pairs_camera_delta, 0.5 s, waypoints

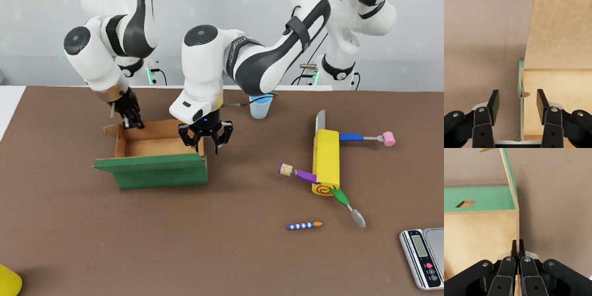R -249 -70 1055, 21 50 84, -7 -85 52, 4. L -42 6 947, 0 69 73, -100 6 -6, 48. Camera 896, 0 -59 -81

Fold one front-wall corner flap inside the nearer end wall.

R: position x=-2 y=-1 z=+4 rotation rx=+0.5 ry=-0.1 rz=+0.6 grip=-4 | L: position x=-8 y=-61 z=+37 rotation rx=+10.0 ry=-14.6 rz=-18.9 grip=+24
